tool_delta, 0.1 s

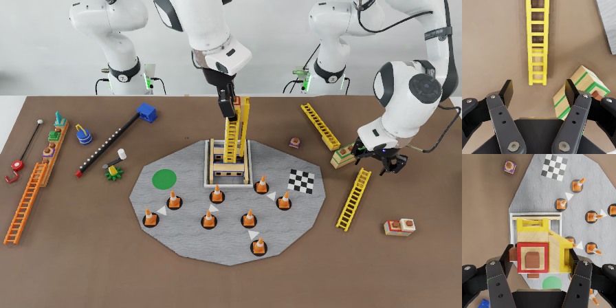R 24 622 599, 26 97 -1, 1 -1 -100, 67. L 441 808 552, 4 100 8, -86 0 51, 72. Camera 890, 3 81 59, 100 -3 0

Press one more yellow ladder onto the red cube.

R498500500501500500461 L505498504501500500499
